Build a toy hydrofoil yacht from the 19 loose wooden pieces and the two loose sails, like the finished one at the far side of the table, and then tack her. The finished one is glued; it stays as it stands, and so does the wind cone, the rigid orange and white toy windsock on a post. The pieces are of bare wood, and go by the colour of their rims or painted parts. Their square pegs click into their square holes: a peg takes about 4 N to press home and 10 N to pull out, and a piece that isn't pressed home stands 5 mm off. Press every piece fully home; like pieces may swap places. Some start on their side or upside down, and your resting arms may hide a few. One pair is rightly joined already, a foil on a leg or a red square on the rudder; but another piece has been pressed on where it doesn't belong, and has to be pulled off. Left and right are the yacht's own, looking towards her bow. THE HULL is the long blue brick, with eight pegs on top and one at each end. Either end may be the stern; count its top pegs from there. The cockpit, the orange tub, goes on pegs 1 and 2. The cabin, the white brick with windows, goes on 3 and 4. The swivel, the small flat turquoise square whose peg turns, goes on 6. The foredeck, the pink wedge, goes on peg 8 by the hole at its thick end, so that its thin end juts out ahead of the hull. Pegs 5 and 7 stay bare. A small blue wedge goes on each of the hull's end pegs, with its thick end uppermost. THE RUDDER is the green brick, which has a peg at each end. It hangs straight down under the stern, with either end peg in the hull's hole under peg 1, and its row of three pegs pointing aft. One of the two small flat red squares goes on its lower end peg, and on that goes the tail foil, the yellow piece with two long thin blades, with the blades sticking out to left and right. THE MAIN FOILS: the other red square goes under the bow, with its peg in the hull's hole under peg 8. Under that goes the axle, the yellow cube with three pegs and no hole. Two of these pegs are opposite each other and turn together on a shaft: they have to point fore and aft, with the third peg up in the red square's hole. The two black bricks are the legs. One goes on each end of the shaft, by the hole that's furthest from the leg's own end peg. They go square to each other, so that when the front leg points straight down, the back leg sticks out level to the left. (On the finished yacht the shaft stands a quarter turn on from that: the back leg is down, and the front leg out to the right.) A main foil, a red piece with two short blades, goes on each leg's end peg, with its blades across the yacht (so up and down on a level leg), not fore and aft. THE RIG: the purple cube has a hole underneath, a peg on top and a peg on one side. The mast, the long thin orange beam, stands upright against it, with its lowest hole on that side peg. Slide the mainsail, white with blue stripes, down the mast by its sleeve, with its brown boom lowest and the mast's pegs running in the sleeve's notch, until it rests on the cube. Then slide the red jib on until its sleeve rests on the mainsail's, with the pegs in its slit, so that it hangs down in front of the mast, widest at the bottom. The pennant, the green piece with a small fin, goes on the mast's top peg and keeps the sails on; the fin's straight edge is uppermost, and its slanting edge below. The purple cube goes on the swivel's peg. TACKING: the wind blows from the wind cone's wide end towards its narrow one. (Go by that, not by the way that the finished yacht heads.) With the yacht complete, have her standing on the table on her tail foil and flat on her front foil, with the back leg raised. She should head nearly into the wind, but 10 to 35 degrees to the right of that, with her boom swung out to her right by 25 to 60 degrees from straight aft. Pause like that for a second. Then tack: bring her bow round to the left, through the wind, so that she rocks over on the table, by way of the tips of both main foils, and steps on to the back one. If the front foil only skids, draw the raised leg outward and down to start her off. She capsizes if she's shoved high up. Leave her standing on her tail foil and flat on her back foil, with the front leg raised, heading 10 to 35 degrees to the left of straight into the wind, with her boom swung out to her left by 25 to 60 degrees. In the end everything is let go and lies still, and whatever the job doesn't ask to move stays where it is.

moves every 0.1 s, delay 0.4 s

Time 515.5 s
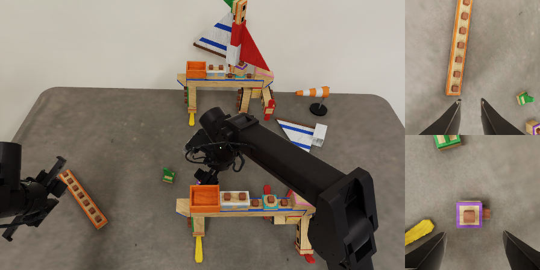C550 R510665354478597514553500585055 L427636324504588548555458572019

R496509504
R497509503
R497508502
R497507502
R497507503
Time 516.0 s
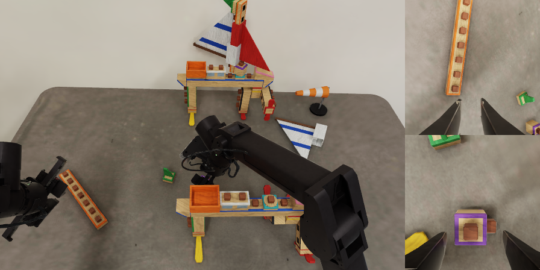C550 R508672355478597514553500585055 L427636324504588548555458572019

R498507503
R498505502501500500460
R499502502501500500460
R499500502501500500460
R499500502501500500460
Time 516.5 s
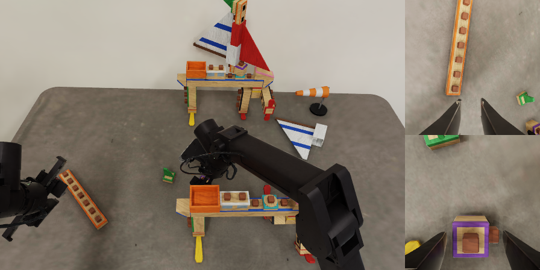C550 R507676355478597514553500585055 L427636324504588548555458572019

R499500501501500500460
hold
hold
hold
hold
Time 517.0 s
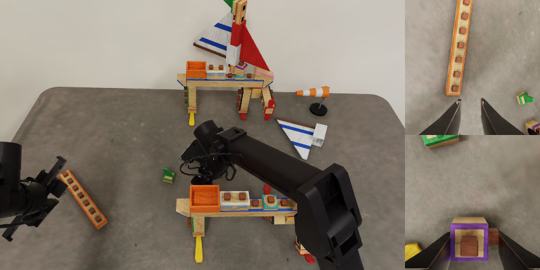C550 R507676355478597514553499585042 L427636324504588548555458572019

hold
R500489501 L504497508503499498526
R501479500 L507495516505498495526
R503470504499504505490 L512491526508497491515
R506467509499507510490 L516487533511497488500
R506476508499506509490 L513488525509498491500
R507479509499507510490 L514487524508498490500
R505478509499507513490 L517485527509498488500
R506477511499507513490 L517485527509498488500
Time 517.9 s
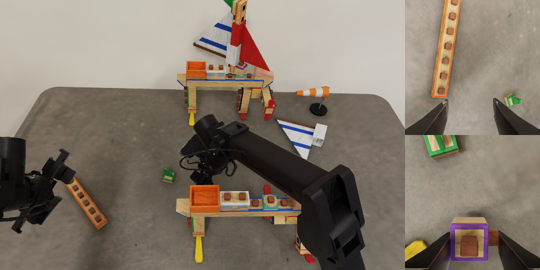C550 R508667358473595516557502582042 L432634332511582556548446569045

R507474513500507513490 L518483528509498487500
R507472512500507514490 L520481529509499486500
R507474511500507513490 L518483526508499487500
R509472511500507514490 L520482525508500487500
R510470510500507515490 L523480526508500485500
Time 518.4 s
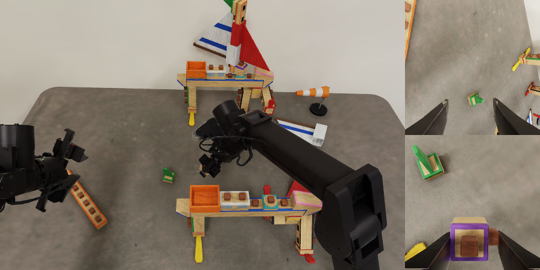C550 R510660362460590519564512576042 L438630342521574564538433564045

R510473510500506513490 L520481522507501487500
R511470510501505514490 L521480521507502486500
R513467509501505516490 L524479522507502485500
R512470508501505514490 L522482519506502487500
R512467507502505514490 L522481517506503486500
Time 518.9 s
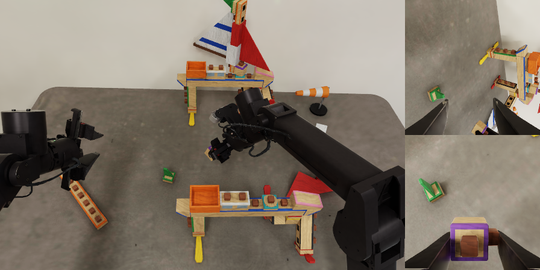C550 R515648368444579526569526568042 L449623354536560572522420556045

R514465505501504516490 L524479518506504484500
R514468506502504514490 L522481515505504486500
R514466504503503514490 L523480513505505487500
R513464501503502515490 L526479513505506486500
R514465501503502514490 L523481511504505487500
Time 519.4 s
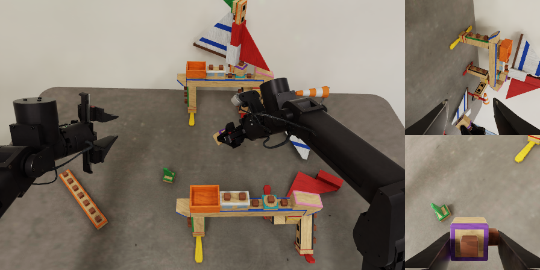C550 R522635371431565533567539563042 L459616362550545574506413549045

R514463499503502515490 L523480509504506486500
R514461495503501516490 L526479508503507485500
R513463495504501514490 L523481507503507487500
R511462491505500514490 L524481505503508487500
R510462486504498516490 L526480504503510487500
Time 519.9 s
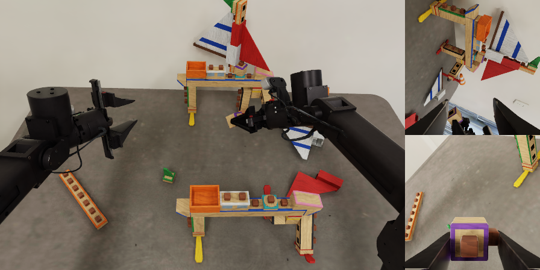C550 R528622372421547539561551561042 L469609367563530572492411544045

R510465486504498514490 L523483503502509488500
R508465482505497513490 L524483500502510488500
R508466477505496513490 L527482499501511487500
R507470479504496511490 L523484499501510489500
R505473476504495510490 L525484496501512489500
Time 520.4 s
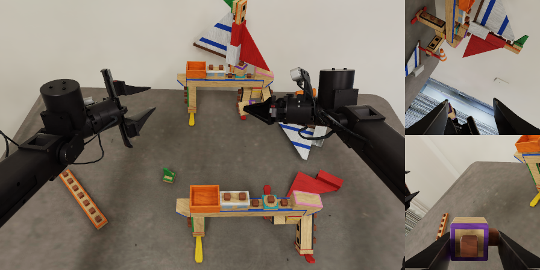C550 R532608368413528541550559564042 L479603369575516565481412543045

R503476470504494511490 L529483493501514487500
R501478468504493510490 L532483489500517486500
R499479470505494508490 L533483486500518487500
R499485476503495505490 L531486483499519489500
R499488479503496504490 L530488482499520490500
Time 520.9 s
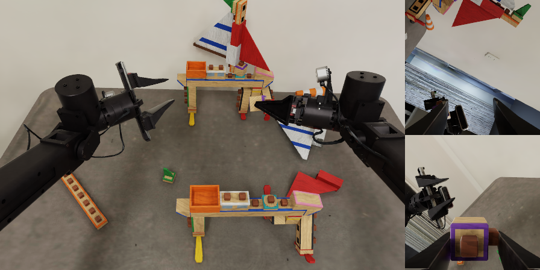C550 R534598357408511536535564569042 L491596369585501552473416546045

R499493487502497502490 L529492479498521491500
R500494493 L528495477498521492500
R501495497 L525498476498520494500
R501496498 L523499475498519496500
R501496498 L514500484499512498500
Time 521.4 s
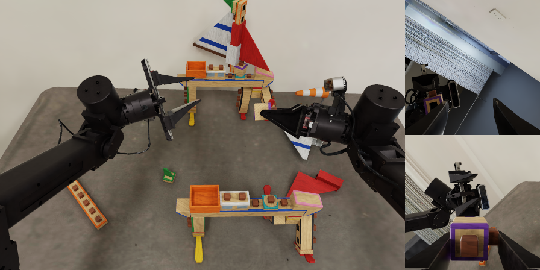C550 R533593347405501530524563574042 L505591361596486525473421556045

R501496498 L511502486499510499500
R501497499 L511504487499510500500
R501498500 L510505489499509500500
L509504490499508500500
L508504491499507500500
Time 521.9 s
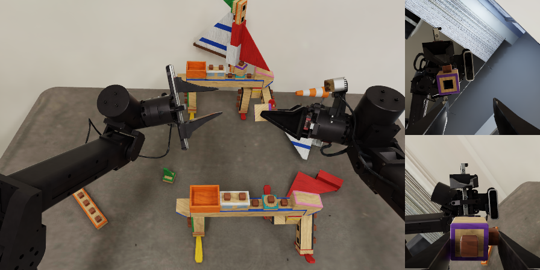C550 R533592346404501529523563574042 L515591352598479501483424563045

L507504492499506501500
L506504494499505501500
L506503495499504501500
L507503496499503501500
L508503497499503501500
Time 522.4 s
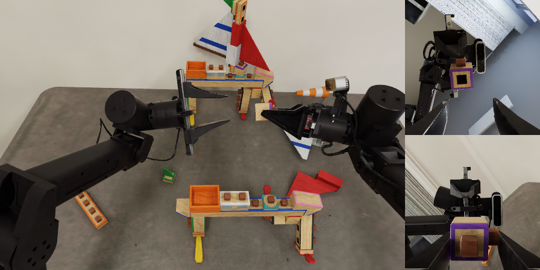C550 R533592346404501529523563574042 L519592347597479491489424564045

L508503498499503501500
L506504499
L503504500
L501503501
L500503501
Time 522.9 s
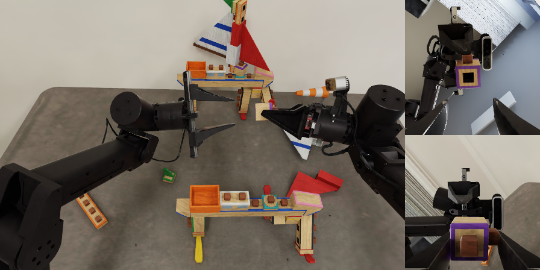C550 R533592346404501529523563574042 L521592345597479487492424564045

L500504501
L501504501
L500503502
L500502501
hold
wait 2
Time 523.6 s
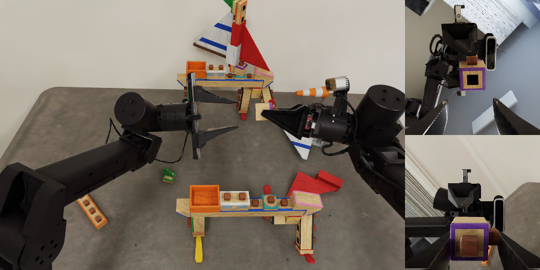C550 R533592346404501529523563574042 L522592345597479486493425565045

L509498500
L516496501
L514496501
L513497500
L512497501
L512496501
L510497500
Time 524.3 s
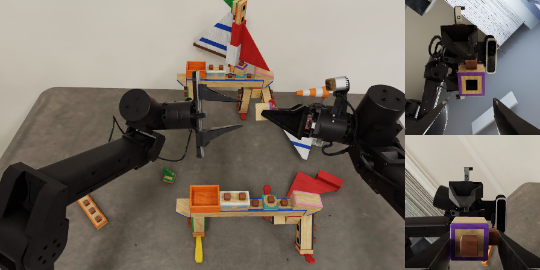C550 R533592346404501529523563574042 L526591344597480485495425566045

L507498501
L507498501
L507498501
L508498500
L508498500
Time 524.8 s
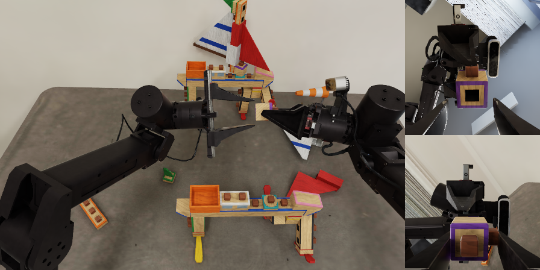C550 R533592346404501529523563574042 L531590344597480485495425566045

L505498500500499500460
L503499501500499500460
L501499500500500500469
L501499500501500500470
L501500500501500500470
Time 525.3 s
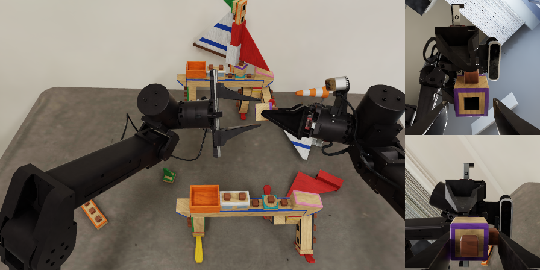C550 R533592346404501529523563574042 L533590344597480486494425566032

hold
hold
hold
hold
hold
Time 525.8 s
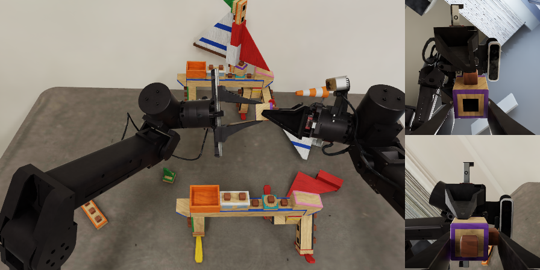C550 R533592346404501529523563574042 L533590344597480486494425566031

R499500499499500500514
R499500499499500500514
R499500499499500500513
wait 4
R511500498 L495498506500496500490
R521500496 L489497512500493501490
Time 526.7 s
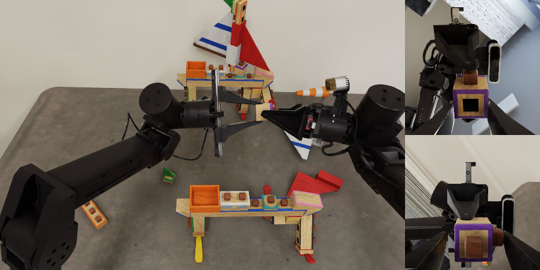C550 R533592346404501529523563574055 L534590344597480486494425566031

R503503499498503499500 L481496521501487502490
R477506503495505498500 L476498527501484503490
R477507504495505498500 L484500519501488502490
R478509506496506496500 L485502516501490503490
R473510506496506495500 L482503517501489504490
R466512504495505494500 L478502520502487504490
R467516504495506492490 L475503521502486505490
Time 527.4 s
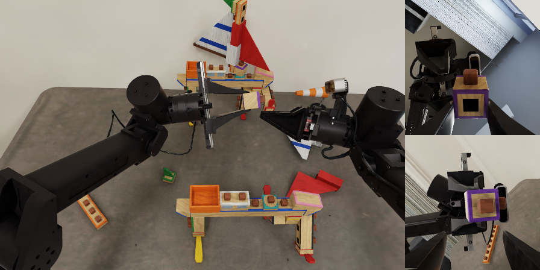C550 R529594346406505533527567569055 L526588353599483503485424563031

R467519502496506490490 L475505518502486506490
R468519500497505490493 L475505517502487506490
R470521499497504489500 L475506515502487506490
R470522499498504488500 L474508514502487507490
R470522498498503488500 L473507513502487508490
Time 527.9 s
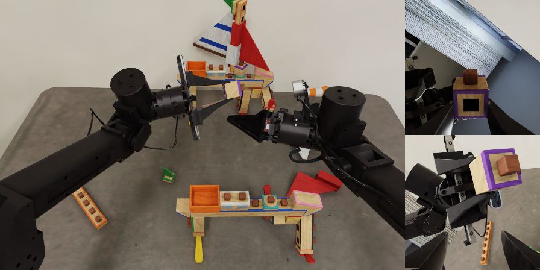C550 R515599346409516538538568562047 L517589360597489520479422558031

R470523498499503488500 L472508512502488508490
R470524497500502488500 L472510511501488509490
R471525497501502488500 L472511510501488509490
R471525498502502488500 L471510508501489509490
R471525498502502488500 L470511506501489510490
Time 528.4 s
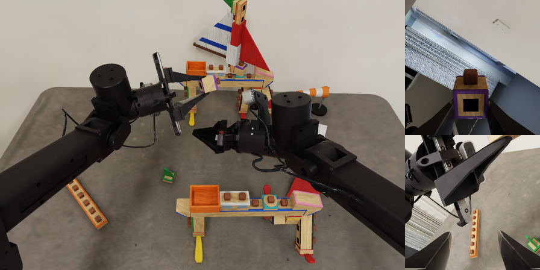C550 R500608345415533541552563557046 L505592367592498539476418551031

R472524498502501489500 L471511505500490510490
R472525498502501489500 L470512503500490511490
R472525497503500489500 L469514502500490512490
R474524497503500490500 L470513501500490511490
R475524497503500491500 L468514499500490512490
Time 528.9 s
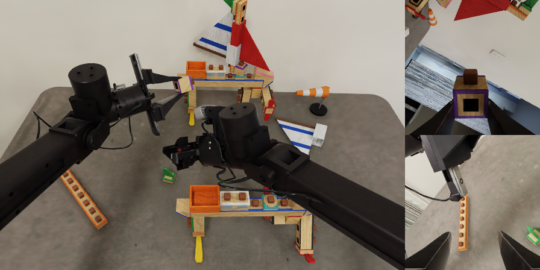C550 R485619342422548541563552558046 L492596371583510555479414547031

R474525496503500491500 L464515497499490514490
R479521496503500492500 L470512497499492512490
R480522495503500492500 L472512496498493511490
R478523495504500492500 L471513494498493512490
R477525493504500492500 L470512494498493512490
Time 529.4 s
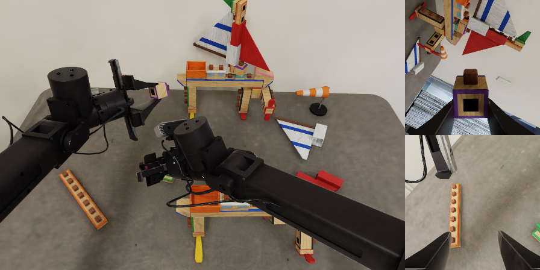C550 R471630339430557542569541560046 L477602371570525567488412545031

R477526491504500492500 L471510492497494513490
R477526491505500491500 L471510491497495513490
R476528490505499491500 L470508491497494513490
R477530488505499491500 L470505489497494514490
R478530487505499491500 L469504487495495514490
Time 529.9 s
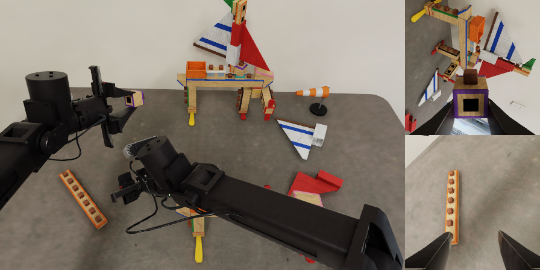C550 R461640335436563544572529562046 L464607369556539573498412548031

R481526488505499492500 L471504488495496513490
R482526487505499492500 L469503485494496514490
R483526487506500492500 L467502481493496516490
R487522490504500493500 L473500483495497513490
R489520491504499494500 L474500481494498512490
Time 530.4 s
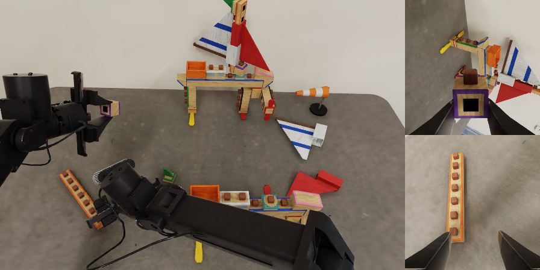C550 R449652328443568546573516566046 L450610364540553574511417554031

R490520494504500495500 L471499478492498513490
R491519494504500496500 L474497480493498512490
R491517498502500497500 L476497476492499512490
R491514505 L475496472491499513490
R494514507502501498500 L477497475492499511490
